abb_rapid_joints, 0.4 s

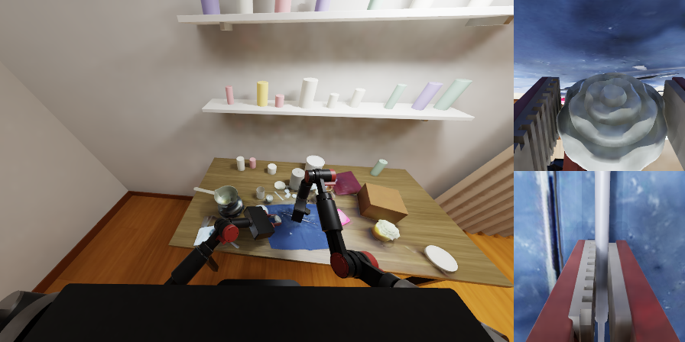R joints 137 -109 -82 -61 -20 107 112, 483 -191 25, 0 -1 -100, -94 35 0, 4. L joints -89 -110 131 -86 -15 47 -143, 459 -89 33, 35 -79 -51, 91 41 -1, 39. Torso joints 538. Base. Camera 106 -2 704, 73 2 -69, 1 -100 -1
T_ROB_R: MoveAbsJ [136.6,-108.6,-81.5,-61.4,-20.3,107.0,112.1], vmax, fine, tool0;
T_ROB_R: g_MoveTo 4.4;
T_ROB_L: MoveAbsJ [-88.7,-110.0,130.9,-86.5,-15.4,46.7,-143.5], vmax, fine, tool0;
T_ROB_L: g_MoveTo 38.6;
Set_torso [537.6];
Set_base [0.0,0.0,0.0];

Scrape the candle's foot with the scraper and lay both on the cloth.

T_ROB_R: MoveAbsJ [136.1,-108.5,-81.5,-60.7,-20.1,106.0,112.2], vmax, fine, tool0;
T_ROB_R: g_MoveTo 0.0;
T_ROB_L: MoveAbsJ [-88.7,-109.9,130.7,-85.2,-15.7,45.5,-142.9], vmax, fine, tool0;
T_ROB_L: g_MoveTo 0.0;
Set_base [-0.1,-0.1,0.0];
